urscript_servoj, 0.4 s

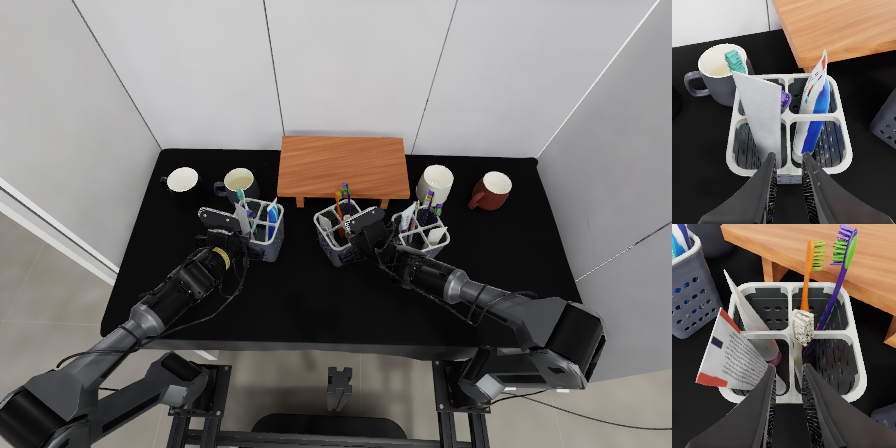R joints 48 81 -49 -47 21 57, 295 -52 156, 66 39 -65, 51 -86 0, 16. L joints -31 59 -36 34 25 -40, 287 201 169, 75 -18 -64, -24 -97 -1, 17. Camera -95 10 883, 50 -2 -87, -1 -100 2
servoj([0.8420, 1.4127, -0.8506, -0.8198, 0.3720, 0.9896]) # right
rq_move(214) # right
servoj([-0.5410, 1.0298, -0.6309, 0.5848, 0.4405, -0.6954]) # left
rq_move(212) # left

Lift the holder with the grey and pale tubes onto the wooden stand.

servoj([0.8229, 1.4798, -0.8675, -0.9067, 0.3372, 1.0674]) # right
rq_move(212) # right
